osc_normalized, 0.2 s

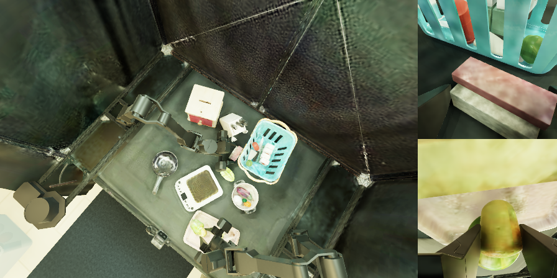R -207 -134 40, -8 60 -79, -99 2 12, 27. L 158 -50 23, 47 -78 -42, -85 -53 3, 73. Camera -68 -57 971, 22 15 -96, 58 -82 0

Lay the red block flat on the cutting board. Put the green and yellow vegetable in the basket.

[0.000, 0.000, 0.000, 0.003, 0.002, 0.000, 0.55, -0.077, 0.115, 0.053, 0.004, 0.000, -0.004, -0.44]
